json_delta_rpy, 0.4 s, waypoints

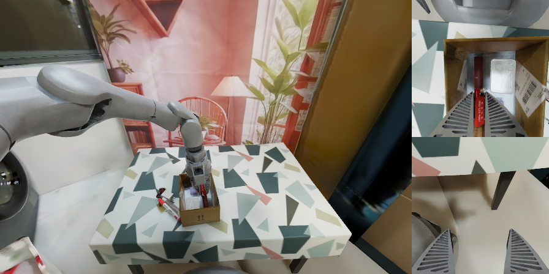R 242 -359 -182, 51 -1 -86, 0 -100 1, 119. L 533 50 66, 2 -10 -99, -15 98 -10, 21. Base. Camera 41 24 661, 85 2 -53, 1 -100 -1

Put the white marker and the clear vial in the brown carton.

{"right": {"position": {"x": -0.2, "y": 0.9, "z": 0.0}}, "left": {"position": {"x": -0.2, "y": -0.5, "z": -0.2}, "rotation": {"roll": 0.1, "pitch": -0.2, "yaw": 0.2}, "grip": 0.29}}
